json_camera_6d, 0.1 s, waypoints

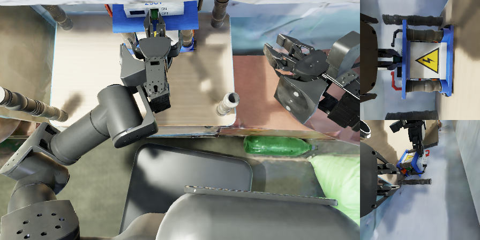R 227 -179 551, -52 -72 46, 83 -54 8, 32. L -64 -257 584, -6 -95 32, -100 6 -1, 15. Camera 730, 0 -16 -99
{"right": {"position": [0.227, -0.179, 0.551], "rotation": [-0.192, -0.428, -0.883, 0.835, -0.545, 0.083], "gripper": 0.032}, "left": {"position": [-0.064, -0.257, 0.584], "rotation": [0.007, 0.320, 0.947, -0.998, 0.062, -0.014], "gripper": 0.015}}

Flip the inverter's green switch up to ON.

{"right": {"position": [0.227, -0.179, 0.551], "rotation": [-0.187, -0.424, -0.886, 0.841, -0.536, 0.079], "gripper": 0.032}, "left": {"position": [-0.065, -0.260, 0.579], "rotation": [0.011, 0.442, 0.897, -0.998, 0.060, -0.018], "gripper": 0.000}}
